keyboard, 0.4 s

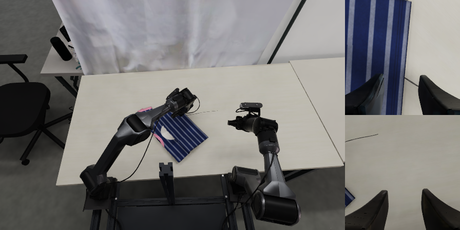R 299 765 411, 0 85 52, 100 5 -8, 36. L 38 871 552, -3 95 31, 75 -18 64, 40. Camera 939, -2 86 51, 100 2 0

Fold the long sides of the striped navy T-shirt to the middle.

R> d9 f3 s9 i2 e2 l1 L> d5 f13 s3
